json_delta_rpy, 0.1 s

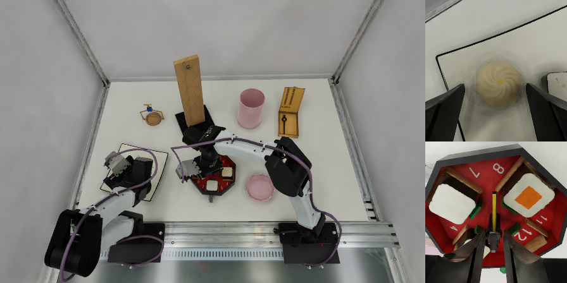R 222 31 69, -12 19 -98, 85 52 -1, 20. L 205 381 47, 50 73 -47, 82 -58 -3, 77. Camera -160 2 970, 49 3 -87, 0 -100 -3

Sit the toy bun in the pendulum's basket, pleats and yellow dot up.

{"right": {"grip": 0.00}, "left": {"grip": 0.90}}
